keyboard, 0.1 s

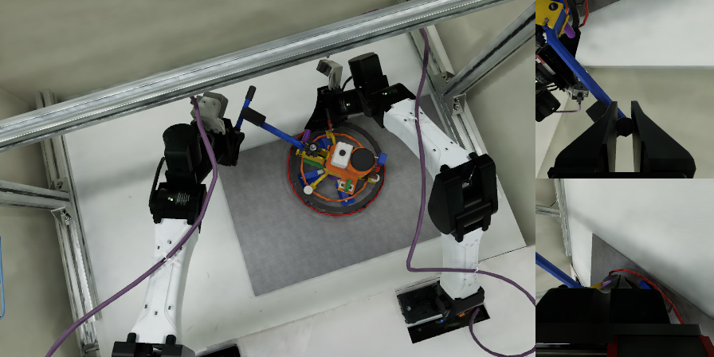R 106 886 307, -80 60 5, 55 70 45, 0. L -68 760 244, 43 47 77, -90 29 32, 16. Camera 956, 0 98 19, 100 0 0

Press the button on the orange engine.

L> x16
